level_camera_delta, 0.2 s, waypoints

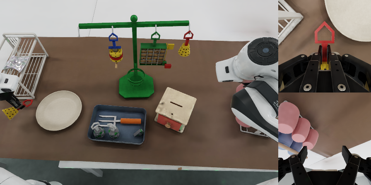R 383 594 428, 30 87 40, -73 -6 69, 79. L -566 769 400, 1 100 0, 74 0 -67, 12. Camera 856, 0 85 52, 100 0 0

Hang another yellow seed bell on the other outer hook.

R521505481488513509499 L499501499500500501488
